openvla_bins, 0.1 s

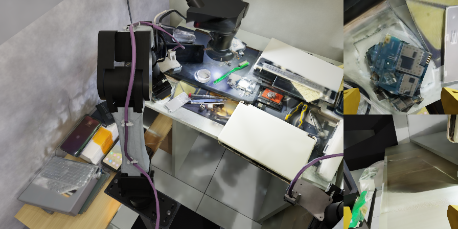R 326 239 541, 6 45 89, 63 -71 32, 93. L -50 -97 858, 18 47 86, 52 70 -49, 78. Camera 868, 0 -55 -83

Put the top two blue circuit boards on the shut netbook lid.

128 128 128 128 128 128 255 128 128 128 128 128 128 216
